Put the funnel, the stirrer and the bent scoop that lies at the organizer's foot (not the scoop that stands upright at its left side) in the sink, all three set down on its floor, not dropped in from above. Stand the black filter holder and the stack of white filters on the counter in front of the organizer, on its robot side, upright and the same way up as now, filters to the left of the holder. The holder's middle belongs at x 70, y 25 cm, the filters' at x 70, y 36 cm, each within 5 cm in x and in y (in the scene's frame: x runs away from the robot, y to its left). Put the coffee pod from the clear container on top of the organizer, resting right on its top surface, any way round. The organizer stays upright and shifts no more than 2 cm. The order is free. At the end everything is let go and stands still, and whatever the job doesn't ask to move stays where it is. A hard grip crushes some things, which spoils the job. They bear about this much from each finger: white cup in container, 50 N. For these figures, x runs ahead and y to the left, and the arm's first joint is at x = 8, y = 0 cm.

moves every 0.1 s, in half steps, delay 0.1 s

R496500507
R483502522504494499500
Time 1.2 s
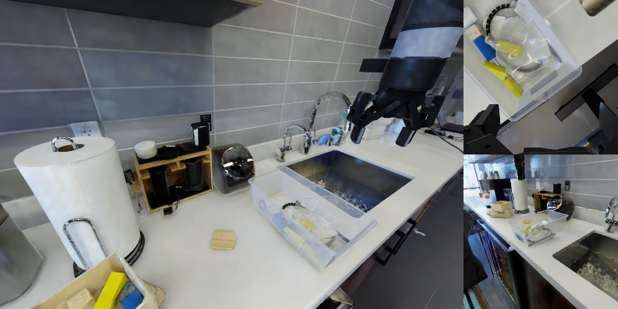C527 R584538336499600502599501488085

R461506549509490497500
R432512576514482497500
R396520605520474495500
R356530627526468495500
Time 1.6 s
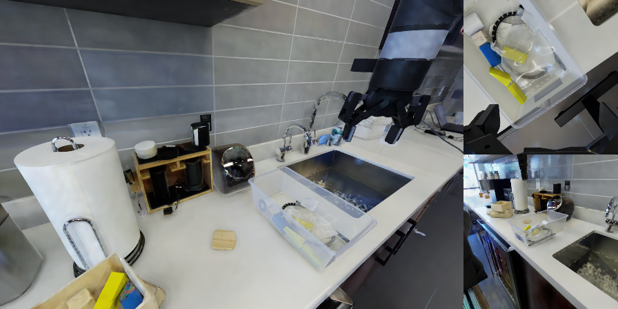C527 R581538340500600504600501491085

R312544636531462495500
R268558637535458496500
R308552601528466498500
R278566586530466502500
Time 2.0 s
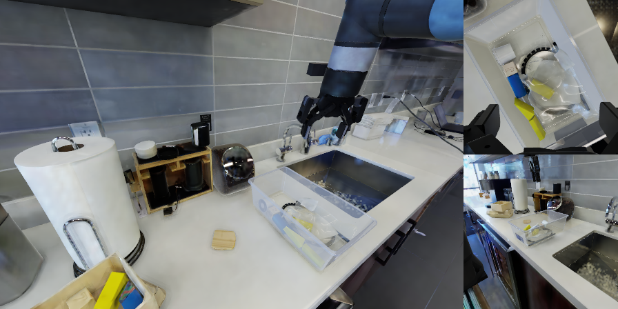C527 R560543357500598517600499507085

R247582566531464503500
R293568544525470503500
R258586525528468506500
R233602499530464508500
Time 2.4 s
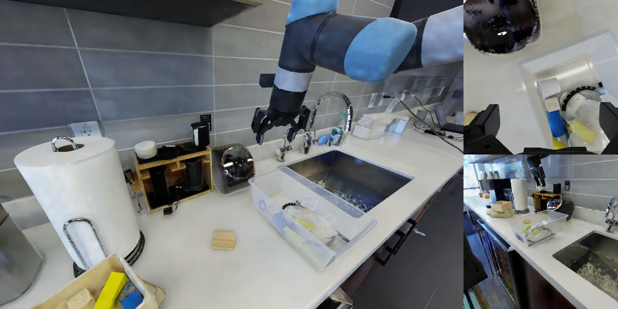C527 R533551366496596529598498521085

R284586491524472508500
R262602468525470509500
R255614441525468512500
R306592445520476509500
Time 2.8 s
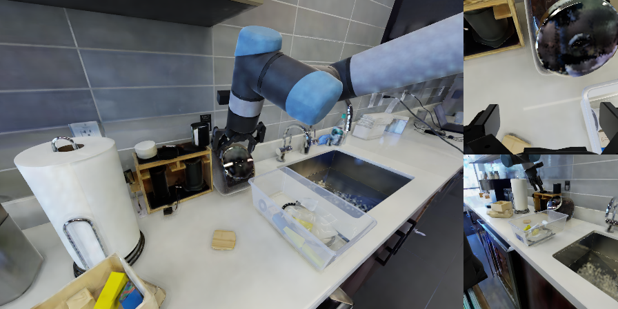C527 R505561366488592538594498533085

R299602424521474510500
R308604410520476512500
R318606400520476512500
R341598401517478512500
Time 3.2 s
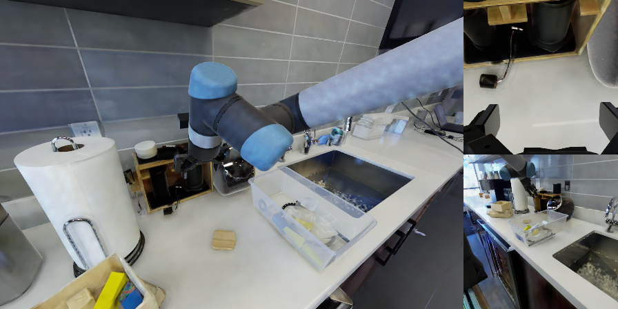C527 R483572359481588544591499542085

R380578418513484510500
R422554442508488506500
R455534465504494504500
R476520481
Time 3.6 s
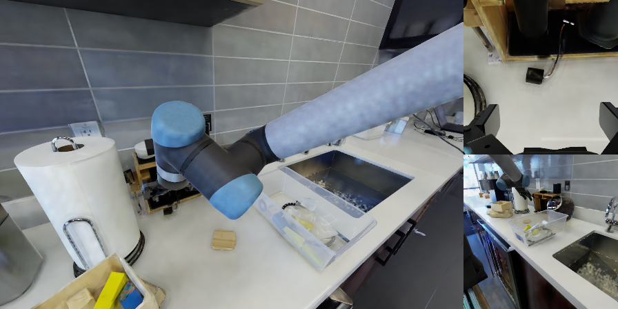C527 R464582348472583548587500550085

R490512490
R496508496
R499506496
R500506497
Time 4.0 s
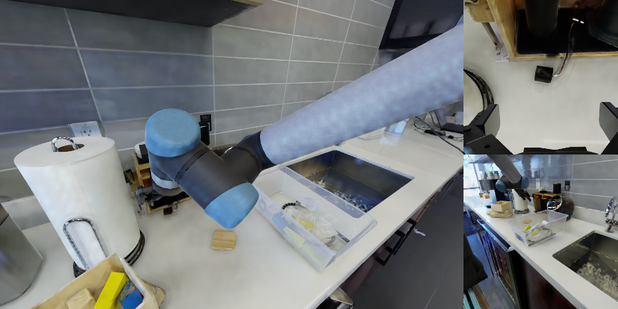C527 R462584347471583548586500551085

R501504499
hold
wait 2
R485536520494506497500
R453616561483524491500
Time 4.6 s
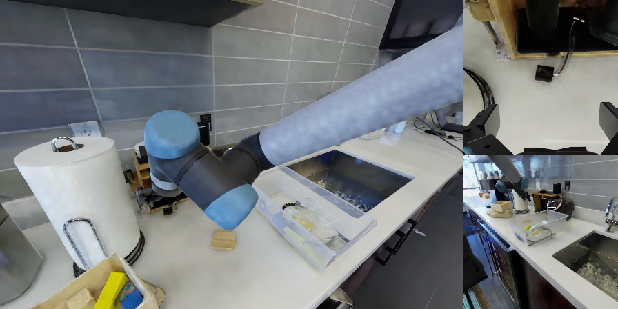C527 R462584346471583548586500551085

R430698600472540485500
R437682593475536488500
R447682589475536488500
R468626562485526493500
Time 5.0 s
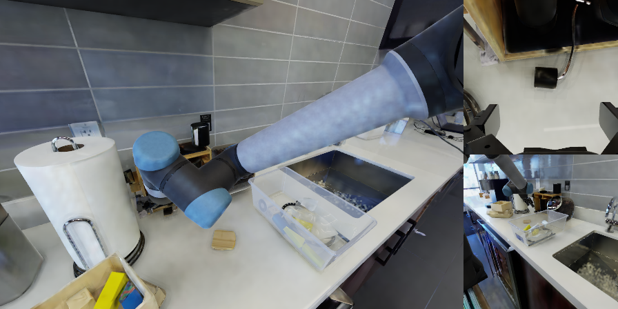C527 R456602355481588544592500540085

R481582538490516496500
R490546524494510497500
R495522513
R497508508
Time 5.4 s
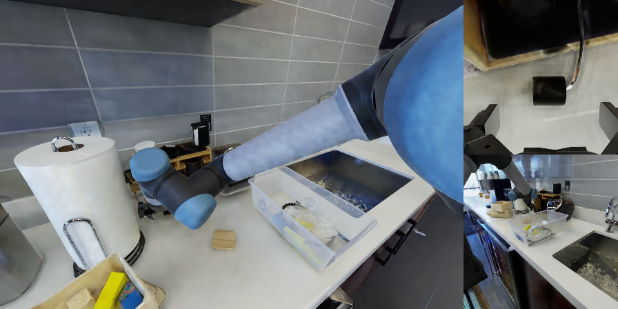C527 R453614360486590541595500533085

R498502507
R500500506
hold
hold
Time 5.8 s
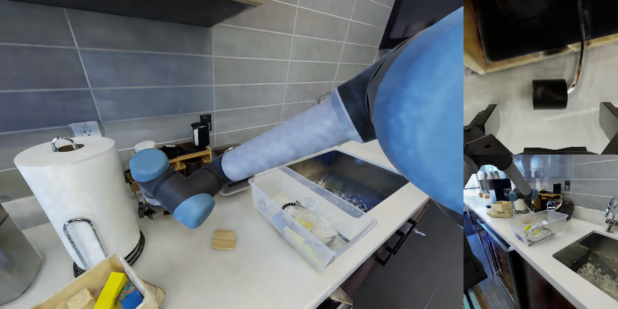C527 R452615361487591540595499532085

hold
hold
hold
R500498497500500500460
R500498497500500500460
